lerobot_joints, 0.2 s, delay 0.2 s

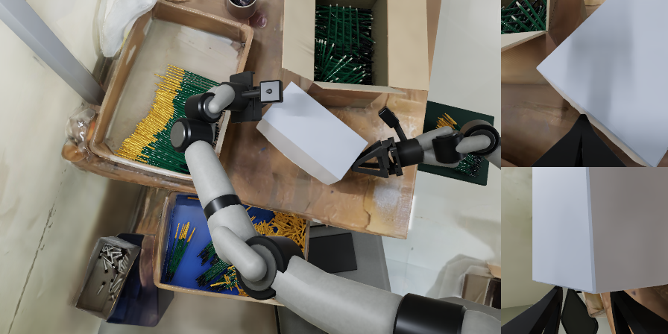R joints -17 33 -45 -107 83 50 -5, 341 88 127, -4 89 -45, 37 -41 -83, 40. L joints -32 41 -20 -51 11 -38 -84, 509 266 145, 6 -77 -64, -97 10 -21, 0. Camera 242 398 940, 15 -8 -98, -14 -99 6
{"right_j1.pos": -17.1, "right_j2.pos": 33.0, "right_j3.pos": -45.3, "right_j4.pos": -106.7, "right_j5.pos": 83.1, "right_j6.pos": 50.0, "right_j7.pos": -4.6, "right_grip.pos": 45, "left_j1.pos": -31.9, "left_j2.pos": 41.0, "left_j3.pos": -20.3, "left_j4.pos": -50.9, "left_j5.pos": 11.5, "left_j6.pos": -38.1, "left_j7.pos": -84.5, "left_grip.pos": 0}

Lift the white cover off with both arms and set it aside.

{"right_j1.pos": -16.9, "right_j2.pos": 42.5, "right_j3.pos": -44.1, "right_j4.pos": -112.3, "right_j5.pos": 81.1, "right_j6.pos": 51.0, "right_j7.pos": -11.9, "right_grip.pos": 45, "left_j1.pos": -29.1, "left_j2.pos": 57.8, "left_j3.pos": -37.3, "left_j4.pos": -75.0, "left_j5.pos": 19.6, "left_j6.pos": -28.1, "left_j7.pos": -65.3, "left_grip.pos": 0}
